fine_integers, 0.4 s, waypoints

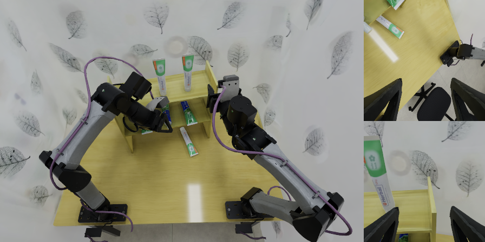R 325 -167 437, 99 17 -3, 17 -99 -3, 59. L 218 31 340, -2 -61 -79, -49 -69 54, 59. Camera -183 -42 959, 57 1 -82, -2 -100 -2
32542,-16738,43696,-21501,-1536,-20894,5934,21761,3060,33995,24164,-6392,1882,5926

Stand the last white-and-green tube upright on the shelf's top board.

31760,-19319,44499,-21393,-1176,-20759,6002,21599,2210,29642,24377,-10728,1544,5958
